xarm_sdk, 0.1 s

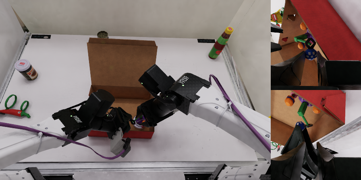R 208 -42 143, 13 21 -97, -86 -46 -22, 24. L 224 5 94, 9 -75 -65, -47 55 -69, 25. Camera -1 5 702, 51 -4 -86, -2 -100 4
right.set_servo_cartesian([208.2, -42.0, 142.6, -167.3, 7.1, -60.5])
right.set_gripper_position(228)
left.set_servo_cartesian([224.0, 5.3, 93.6, -133.4, -17.6, -157.4])
left.set_gripper_position(240)

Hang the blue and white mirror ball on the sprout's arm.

right.set_servo_cartesian([208.2, -42.0, 142.8, -167.2, 7.1, -60.5])
right.set_gripper_position(232)
left.set_servo_cartesian([225.3, 4.2, 95.7, -133.2, -17.5, -157.8])
left.set_gripper_position(0)
